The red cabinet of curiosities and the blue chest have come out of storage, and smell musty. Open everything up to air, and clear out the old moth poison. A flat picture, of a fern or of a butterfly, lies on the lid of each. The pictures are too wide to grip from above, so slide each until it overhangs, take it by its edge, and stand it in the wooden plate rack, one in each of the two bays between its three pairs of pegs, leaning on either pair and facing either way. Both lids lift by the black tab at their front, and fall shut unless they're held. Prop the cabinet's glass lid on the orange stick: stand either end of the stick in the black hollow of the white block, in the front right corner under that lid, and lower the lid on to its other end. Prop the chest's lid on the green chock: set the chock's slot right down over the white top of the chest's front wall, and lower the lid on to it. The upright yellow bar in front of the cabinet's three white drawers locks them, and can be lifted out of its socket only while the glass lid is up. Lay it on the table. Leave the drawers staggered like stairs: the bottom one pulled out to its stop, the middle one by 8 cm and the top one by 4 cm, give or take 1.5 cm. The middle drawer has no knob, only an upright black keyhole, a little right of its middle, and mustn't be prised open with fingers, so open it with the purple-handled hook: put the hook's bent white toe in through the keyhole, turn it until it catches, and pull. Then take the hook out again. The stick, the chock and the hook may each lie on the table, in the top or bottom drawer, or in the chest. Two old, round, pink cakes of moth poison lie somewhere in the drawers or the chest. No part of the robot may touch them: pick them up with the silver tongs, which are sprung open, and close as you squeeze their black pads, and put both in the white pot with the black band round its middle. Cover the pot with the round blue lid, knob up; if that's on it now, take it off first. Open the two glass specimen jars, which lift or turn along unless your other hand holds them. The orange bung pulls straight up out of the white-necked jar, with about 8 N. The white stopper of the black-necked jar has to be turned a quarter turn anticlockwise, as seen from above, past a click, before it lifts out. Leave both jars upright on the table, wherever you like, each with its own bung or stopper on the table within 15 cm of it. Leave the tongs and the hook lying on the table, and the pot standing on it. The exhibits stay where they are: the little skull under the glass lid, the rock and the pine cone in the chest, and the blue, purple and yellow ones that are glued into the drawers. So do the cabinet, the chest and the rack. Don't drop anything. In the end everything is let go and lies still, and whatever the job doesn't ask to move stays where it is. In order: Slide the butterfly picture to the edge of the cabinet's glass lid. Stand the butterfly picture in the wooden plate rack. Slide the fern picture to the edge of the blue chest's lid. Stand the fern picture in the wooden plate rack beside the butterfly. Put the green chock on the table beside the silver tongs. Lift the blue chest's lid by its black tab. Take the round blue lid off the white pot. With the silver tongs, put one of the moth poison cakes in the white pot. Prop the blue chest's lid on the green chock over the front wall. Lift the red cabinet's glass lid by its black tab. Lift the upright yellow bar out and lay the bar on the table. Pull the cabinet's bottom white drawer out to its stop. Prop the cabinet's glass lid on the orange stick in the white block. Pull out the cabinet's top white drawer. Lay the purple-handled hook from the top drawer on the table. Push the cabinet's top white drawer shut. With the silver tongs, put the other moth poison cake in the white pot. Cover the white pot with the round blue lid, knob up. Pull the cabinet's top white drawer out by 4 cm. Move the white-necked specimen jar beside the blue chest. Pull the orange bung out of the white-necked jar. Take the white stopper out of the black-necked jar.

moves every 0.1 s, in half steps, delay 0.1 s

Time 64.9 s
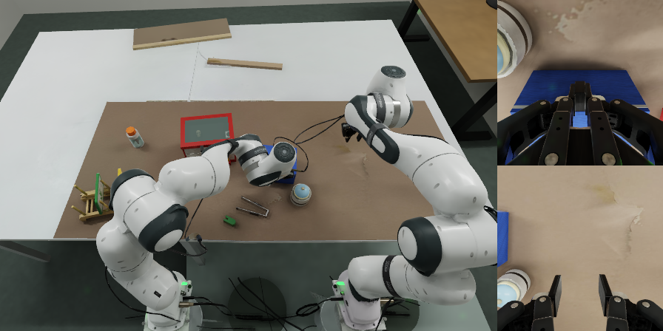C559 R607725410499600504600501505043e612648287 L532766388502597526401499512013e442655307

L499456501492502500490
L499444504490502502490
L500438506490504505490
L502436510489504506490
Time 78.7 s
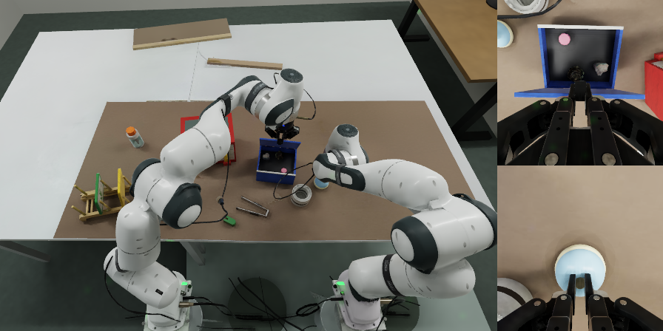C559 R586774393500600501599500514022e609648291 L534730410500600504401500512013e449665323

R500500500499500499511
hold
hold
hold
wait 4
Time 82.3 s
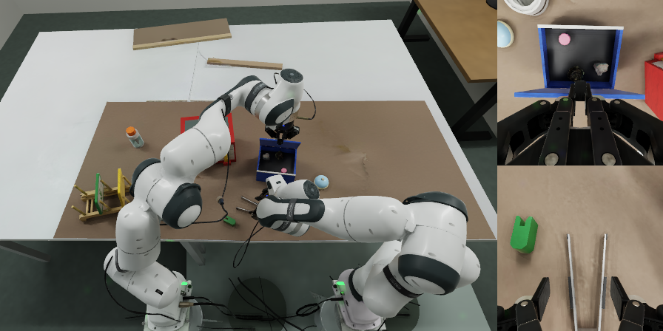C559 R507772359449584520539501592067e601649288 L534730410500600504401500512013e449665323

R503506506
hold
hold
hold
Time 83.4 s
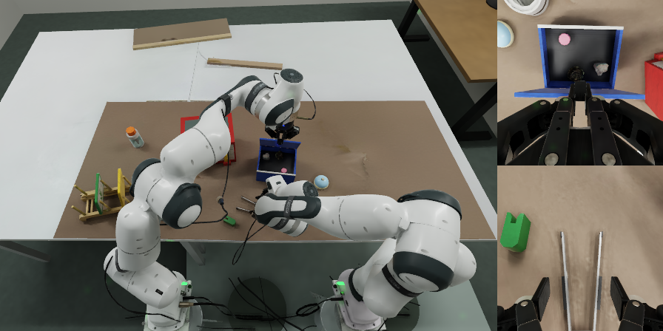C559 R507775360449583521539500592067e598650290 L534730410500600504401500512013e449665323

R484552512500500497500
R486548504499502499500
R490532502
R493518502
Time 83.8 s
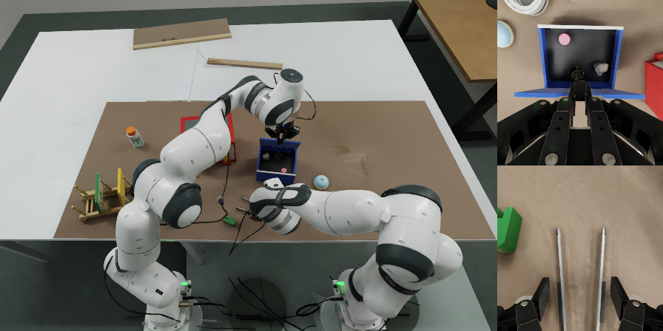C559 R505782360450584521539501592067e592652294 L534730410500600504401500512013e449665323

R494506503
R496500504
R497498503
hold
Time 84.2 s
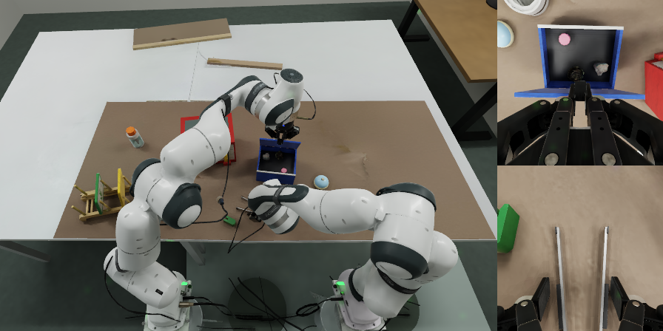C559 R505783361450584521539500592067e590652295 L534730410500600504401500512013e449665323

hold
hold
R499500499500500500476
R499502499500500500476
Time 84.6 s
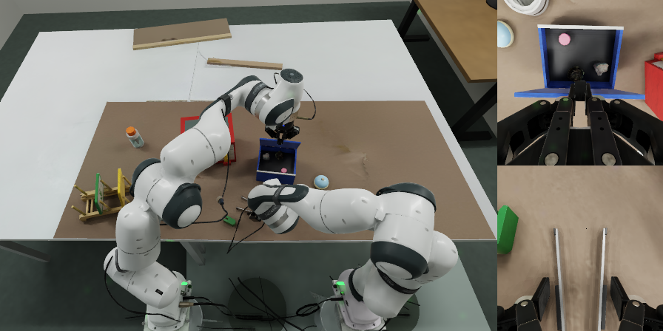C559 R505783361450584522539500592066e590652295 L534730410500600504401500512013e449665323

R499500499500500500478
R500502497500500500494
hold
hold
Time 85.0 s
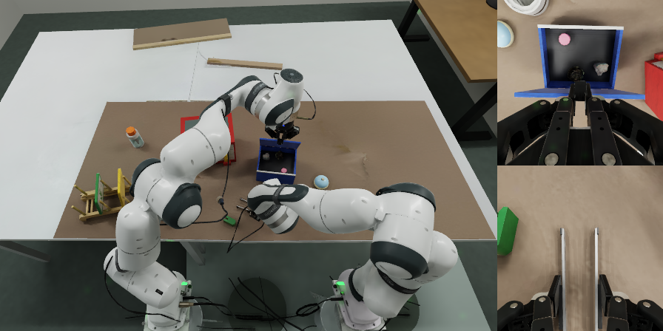C559 R505782361450584522540500592044e590652295 L534730410500600504401500512013e449665323

hold
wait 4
R505482494497502500500
R511462488496502502500
R512446492497498500500
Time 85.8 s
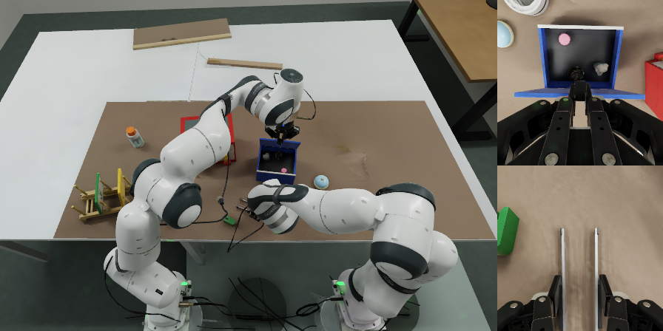C559 R504782361450584521540500592044e591652295 L534730410500600504401500512013e449665323

R514430496499492499500
R513428509507478495500
R511434515510464492500
R515442519513452485500
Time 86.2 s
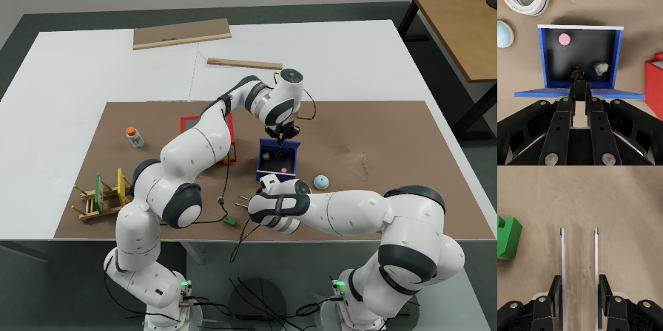C559 R503775364451585521530494595044e595651293 L534730410500600504401500512013e449665323

R520448523514446478500
R532450521516444471500
R540448515517444467500
R553442516521446459500
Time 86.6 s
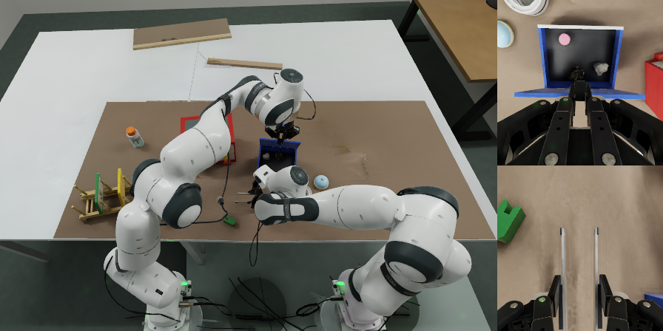C559 R503770368457589517498481598044e599650292 L534730410500600504401500512013e449665323

R564436515523450454500
R579428520529458448500
R586422524533462443500
R592416527537468442500
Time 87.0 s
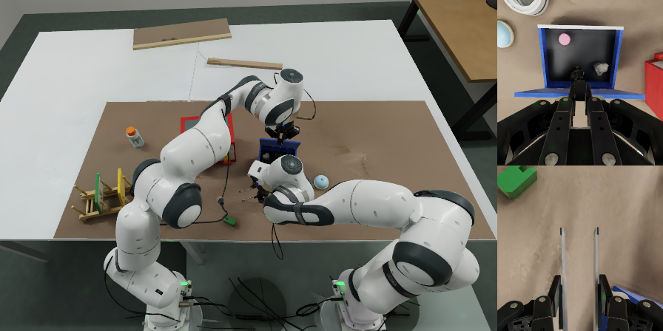C559 R510762372474594521465471589044e604649289 L534730410500600504401500512013e449665323

R594412531541470440500
R592412535545472441500
R591414536548474441500
R591422539551476441500
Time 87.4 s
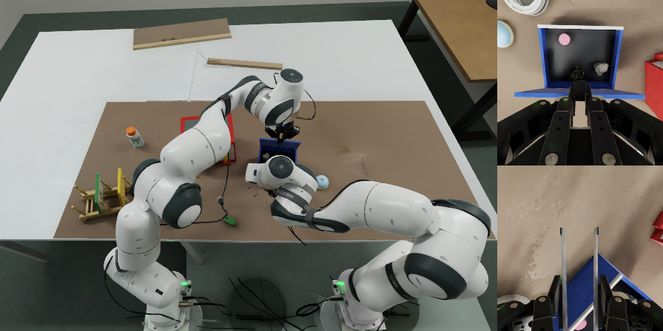C559 R519752376494593537438467571044e608648283 L534730410500600504401500512013e449665323

R590428544552476439500
R590436549554476441500
R589442554557478443500
R588452558557478446500
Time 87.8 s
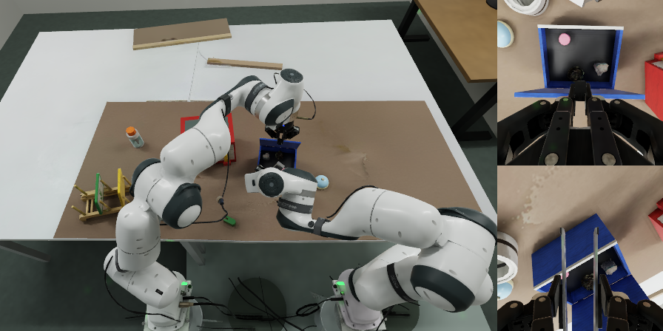C559 R526746381510580559418473550044e609648279 L534730410500600504401500512013e449665323

R588460558557478449500
R581468554556474450500
R575474551554472455500
R563476549552470458500
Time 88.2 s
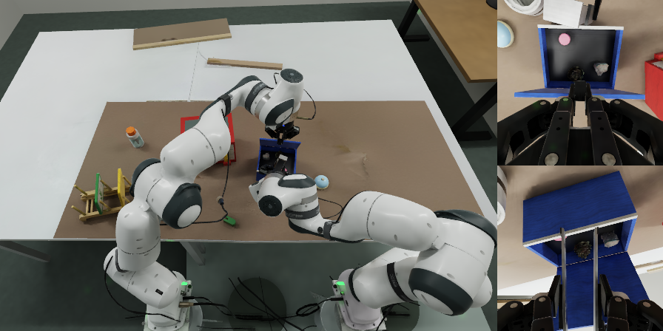C559 R534745389515560578405487528044e608648278 L534730410500600504401500512013e449665323

R553476545549468461500
R540476533537480474500
R531476520525492487500
R523474513517500496500
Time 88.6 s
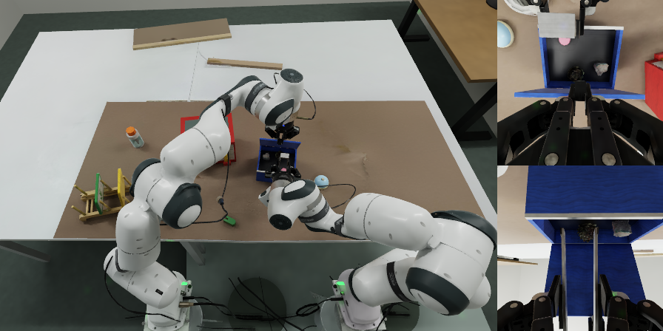C559 R539746394512546588401501512044e607648277 L534730410500600504401500512013e449665323

R519472512516502501500
R520472513516502501500
R523472513516504501500
R522476509511504502500
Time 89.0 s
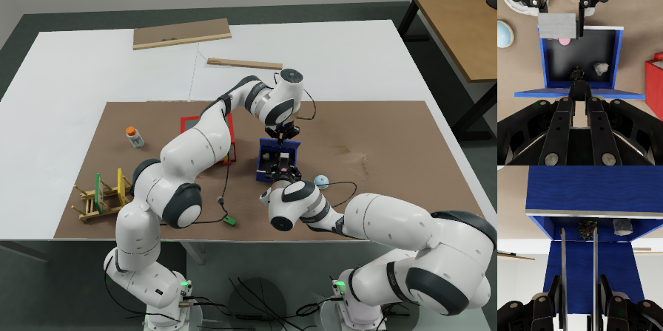C559 R539744395512543590401502512044e607648277 L534730410500600504401500512013e449665323

R514482502509502502500
R510486498506502503500
R506490497
R503496497
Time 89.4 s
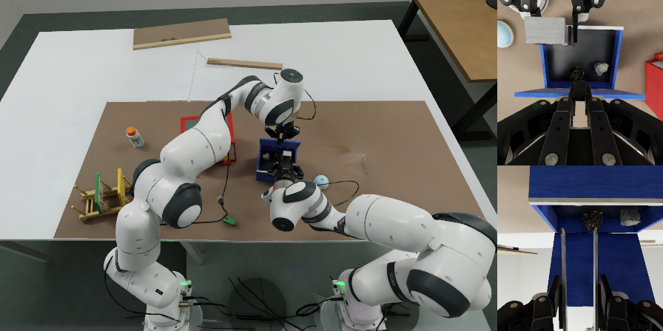C559 R541742395512539591401500514044e607648276 L534730410500600504401500512013e449665323

hold
hold
hold
hold
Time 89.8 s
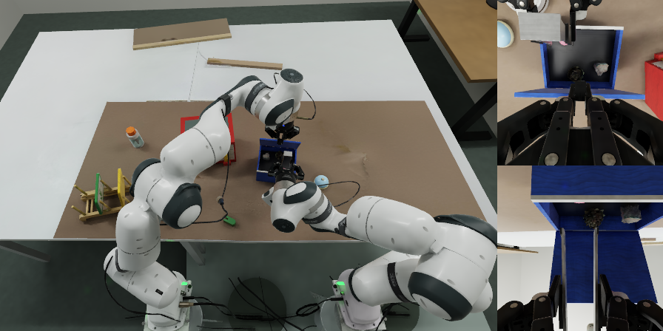C559 R541742395512539591401500514044e608648276 L534730410500600504401500512013e449665323

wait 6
R497516503
R497530506499500504500
R499542507
R499548507
R498550509
R496548507
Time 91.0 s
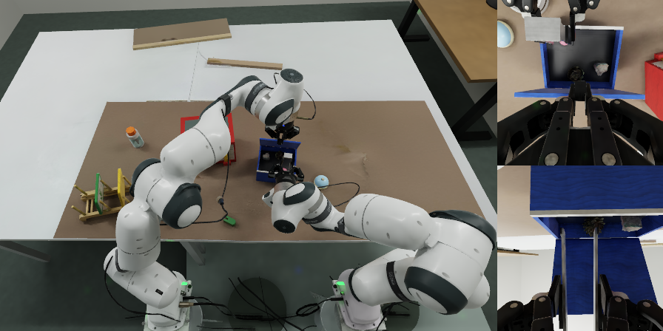C559 R542748396512540591401498514044e606648280 L534730410500600504401500512013e449665323

R496546504
R499546501499500499500
R499532501
R499520501
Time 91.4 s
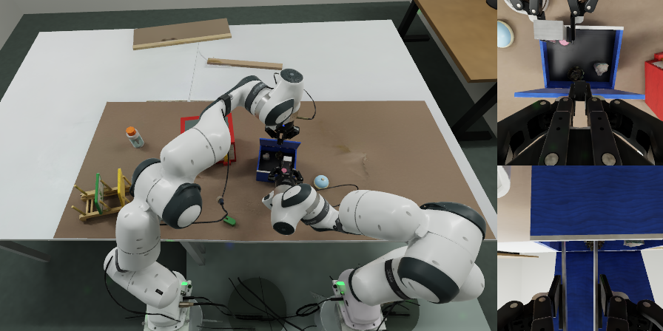C559 R542754395512540591401498514044e604648283 L534730410500600504401500512013e449665323

R497510503
R494504503
R494502503
R496502504
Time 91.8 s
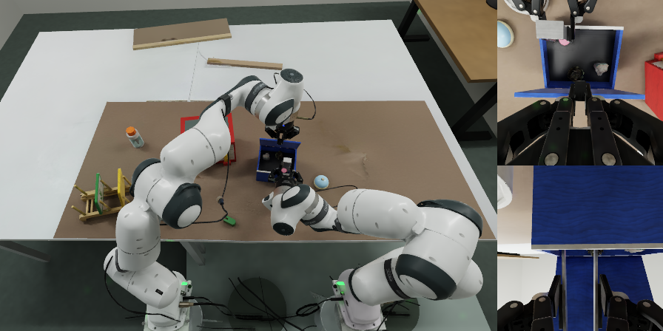C559 R542755395512540591401499514044e603648284 L534730410500600504401500512013e449665323

R497502503
R497502503
R497500503
R496498502
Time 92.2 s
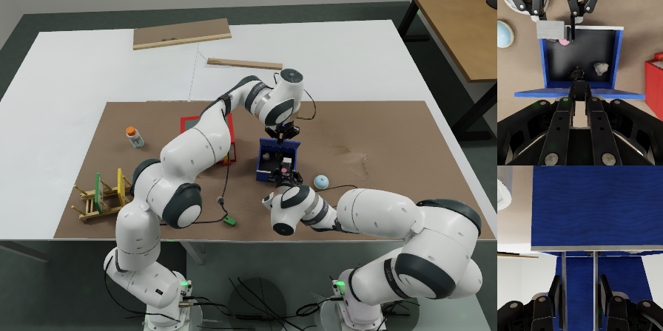C559 R542755396512540591401499514044e603649285 L534730410500600504401500512013e449665323

hold
hold
hold
R500500500500500500460
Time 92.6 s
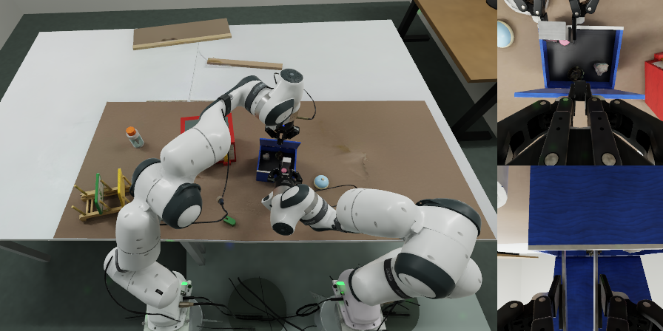C559 R541755396512540591401498514043e603649285 L534730410500600504401500512013e449665323

R500502500500500500460
R500500500500500500460
R500500500500500500462
R500500500500500500462
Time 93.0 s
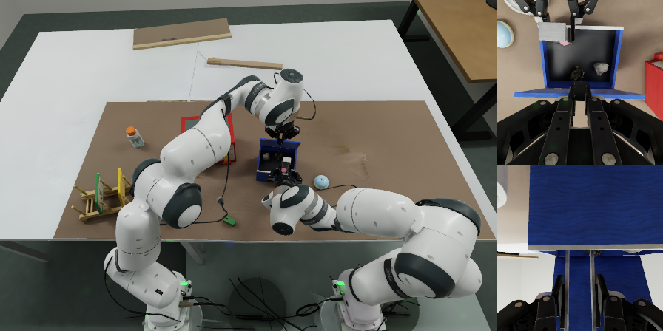C559 R541755396512540591401498514038e603649285 L534730410500600504401500512013e449665323

R500500500500500500462
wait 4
R503484497
R504468493499500499490
R505450491
R508438488
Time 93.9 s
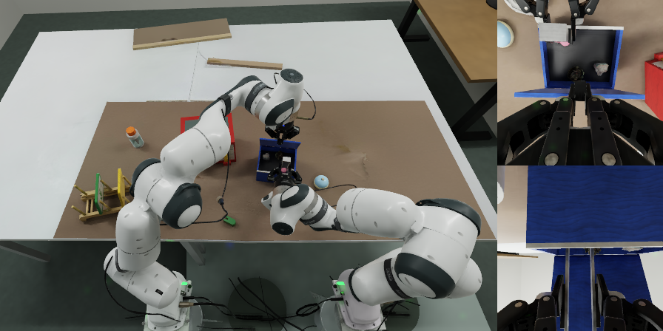C559 R541753396512539591401498514038e604648283 L534730410500600504401500512013e449665323

R513426480497502497490
R518422471494504497490
R537428450492520500490
R555436431489532503490
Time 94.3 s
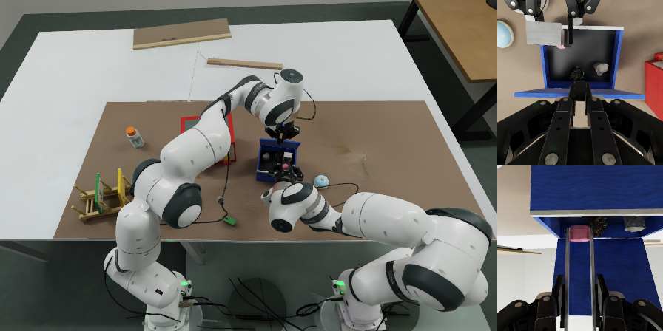C559 R543744395517540590402499519038e607648277 L534730410500600504401500512013e449665323

R565470416485544505490
R569500406483548507490
R568540407481548507490
R564564412481548507490
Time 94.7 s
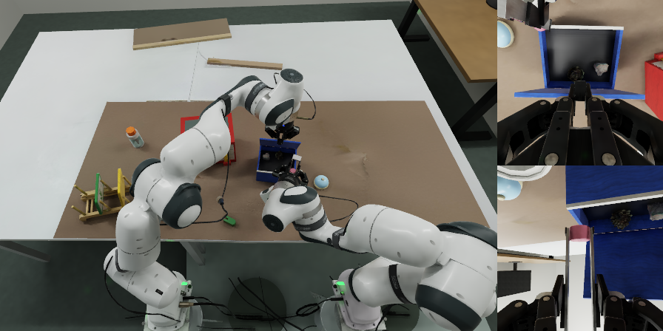C559 R551742385536547581409497542038e609649271 L534730410500600504401500512013e449665323

R560568419482542505490
R553566424483538507490
R535546443488524505490
R521526462492514503490
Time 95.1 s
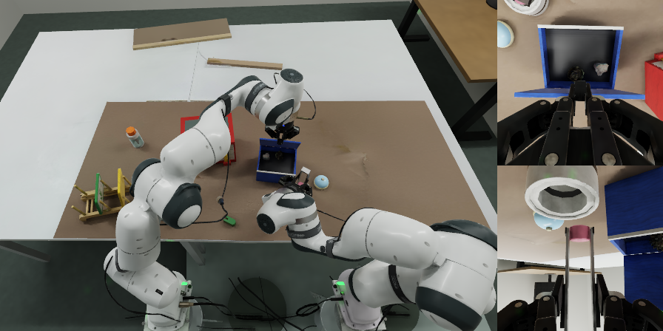C559 R558751376549554569419499558038e608649272 L534730410500600504401500512013e449665323

R512512475496508502490
R507506480496506502490
R505504480497504503490
R505504480
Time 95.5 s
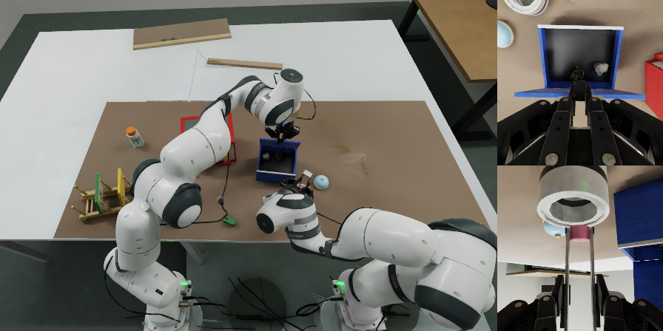C559 R559752374550555567420499560038e608649272 L534730410500600504401500512013e449665323

R503502484
R507500490
R507496495
R507496498
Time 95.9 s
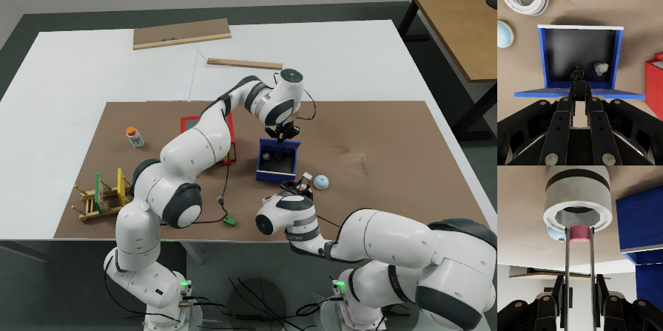C559 R559753372550555566421499561038e608649272 L534730410500600504401500512013e449665323

R506494500
R504494501
hold
hold
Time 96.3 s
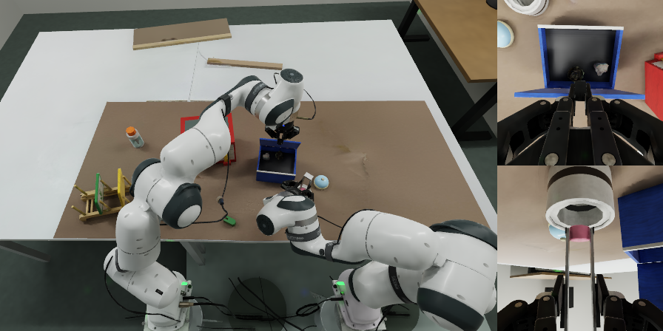C559 R560752372550555567421498561038e609649271 L534730410500600504401500512013e449665323

hold
R497502500
R497504500
R497504500
R496502502
R496502502
R496502502
R495518506500500497490
R495534509503498497490
R493548510
